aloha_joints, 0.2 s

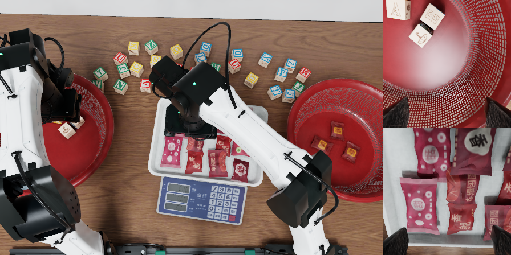R joints 46 122 122 -88 -1 48, 291 44 177, 2 2 -100, -6 -100 -2, 69. L joints 15 105 99 -84 0 16, 321 343 184, -1 -1 -100, 0 -100 1, 63. Camera 27 70 913, 35 -4 -94, -1 -100 4
[0.271, 1.826, 1.720, -1.473, 0.004, 0.281, 0.63, 0.800, 2.133, 2.133, -1.537, -0.015, 0.842, 0.69]

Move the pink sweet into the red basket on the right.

[0.271, 1.826, 1.720, -1.473, 0.004, 0.281, 0.62, 0.915, 2.189, 2.059, -1.455, -0.016, 0.990, 0.56]
